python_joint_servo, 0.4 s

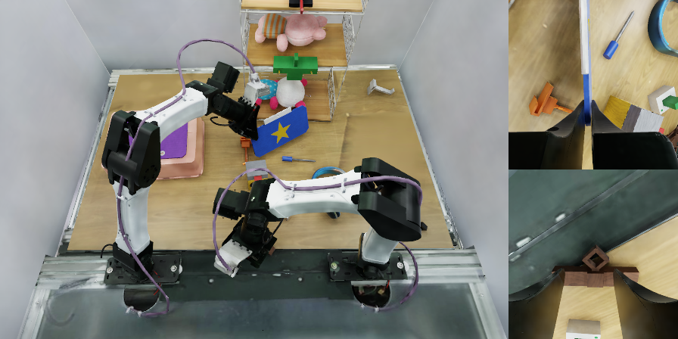R joints 75 98 62 -47 -22 -72, 48 2 50, -35 20 -92, 53 85 -1, 55. L joints -30 120 96 -35 35 11, 380 -10 104, 10 -71 -70, -79 -48 38, 5. Camera -167 -19 861, 49 2 -87, -1 -100 -2
right.servo_j([1.309, 1.715, 1.076, -0.820, -0.391, -1.258])
right.gripper.move(0.055)
left.servo_j([-0.523, 2.096, 1.678, -0.603, 0.605, 0.199])
left.gripper.move(0.005)

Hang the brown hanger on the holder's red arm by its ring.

right.servo_j([1.317, 1.773, 1.048, -0.715, -0.391, -1.240])
left.servo_j([-0.523, 2.096, 1.684, -0.601, 0.601, 0.198])
left.gripper.move(0.000)
